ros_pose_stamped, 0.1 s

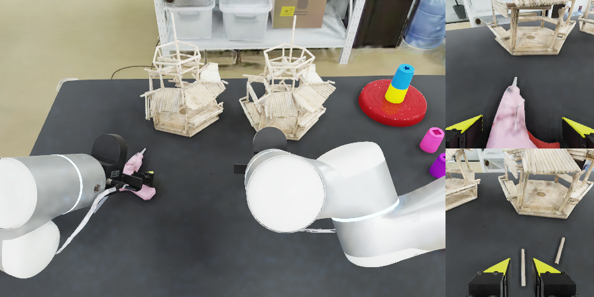R 622 -39 40, 71 -2 -71, -4 -100 -1, 22. L 627 265 16, 66 -25 -71, -34 -94 0, 85. Camera 94 41 690, 67 2 -74, 0 -100 -2
right_pose: {position: {x: 0.6218, y: -0.0391, z: 0.0396}, orientation: {x: 0.923, y: -0.018, z: 0.384, w: 0.003}}
right_gripper: {position: 0.0225}
left_pose: {position: {x: 0.6268, y: 0.2654, z: 0.0163}, orientation: {x: 0.909, y: -0.161, z: 0.377, w: 0.069}}
left_gripper: {position: 0.0845}

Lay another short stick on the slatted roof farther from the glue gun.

right_pose: {position: {x: 0.6210, y: -0.0412, z: 0.0329}, orientation: {x: 0.924, y: -0.019, z: 0.383, w: 0.003}}
right_gripper: {position: 0.0236}
left_gripper: {position: 0.0850}
